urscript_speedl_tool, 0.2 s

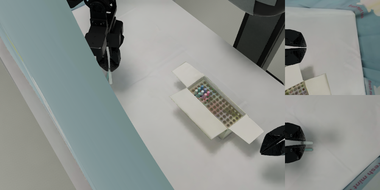R -97 769 562, -2 99 -10, -99 -1 15, 7. L 300 745 293, -60 76 -23, -36 0 93, 0. Camera 894, 0 85 52, 100 0 0

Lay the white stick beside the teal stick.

speedl(in_tool([-0.019, 0.007, 0.145, 0.00, 0.01, 0.00]), a=5) # right
rq_move(253) # right
speedl(in_tool([0.000, 0.000, 0.000, 0.00, 0.00, 0.00]), a=5) # left
rq_move(255) # left
